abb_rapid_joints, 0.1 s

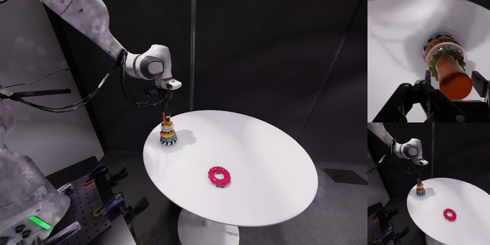R joints -8 10 12 -123 -3 134 37, 561 39 164, 0 0 -100, 49 87 0, 65. Camera 189 -506 490, 59 65 -48, 73 -68 -2
MoveAbsJ [-8.0,10.1,12.3,-123.1,-3.5,133.8,36.9], vmax, fine, tool0;
g_MoveTo 65.4;

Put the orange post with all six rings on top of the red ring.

MoveAbsJ [-8.1,10.2,12.3,-122.9,-3.4,133.4,36.8], vmax, fine, tool0;
g_MoveTo 62.2;
